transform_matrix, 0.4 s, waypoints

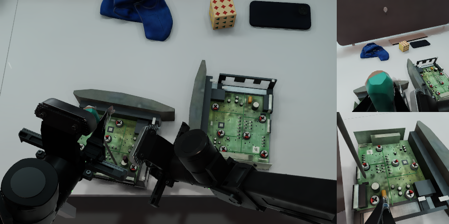R 230 70 64, 33 77 -55, 92 -39 1, 0. L 234 123 281, 88 -37 -30, -38 -92 0, 19. Camera 11 -2 847, 38 2 -93, 0 -100 -2
right matrix: 0.205 0.922 0.329 0.230 0.510 -0.387 0.768 0.070 0.835 0.010 -0.550 0.064; gripper: 0.000
left matrix: 0.282 -0.382 0.880 0.234 -0.113 -0.924 -0.365 0.123 0.953 0.004 -0.303 0.281; gripper: 0.019

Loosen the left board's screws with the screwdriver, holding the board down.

right matrix: 0.228 0.919 0.322 0.228 0.539 -0.395 0.744 0.064 0.811 0.004 -0.585 0.053
left matrix: 0.227 -0.625 0.747 0.232 -0.183 -0.781 -0.598 0.145 0.957 -0.001 -0.292 0.283; gripper: 0.000
